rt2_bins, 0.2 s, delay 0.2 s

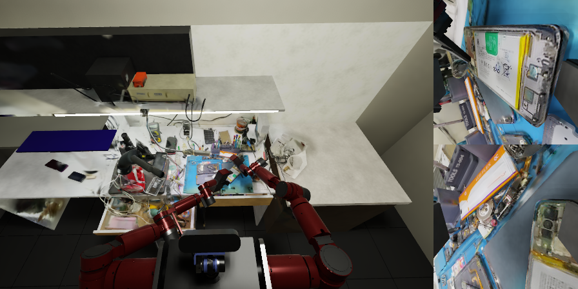R 692 -160 66, 72 19 -67, -45 -61 -66, 77. L 576 -100 50, 55 -58 -60, -42 43 -80, 78. Camera -70 -20 1186, 64 -1 -77, -2 -100 -1

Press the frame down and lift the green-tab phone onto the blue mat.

0 128 128 128 128 128 128 0 128 127 129 128 128 128 1
